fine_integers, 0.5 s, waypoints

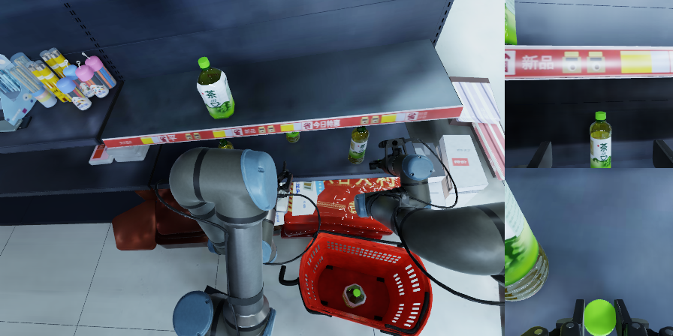R 758 -67 -345, 53 28 -80, 46 -89 -1, 29. L 501 273 -93, 98 21 1, 21 -98 2, 87. Camera 71 0 674, 42 35 -83, 38 -91 -19
75769,-6687,-34523,-27590,-6688,-9160,2922,50145,27306,-9337,-21003,-2447,-21338,8711

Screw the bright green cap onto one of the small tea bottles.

75770,-6690,-32523,-27582,-6696,-9161,3,50141,27319,-9328,-21007,-2470,-21328,8760
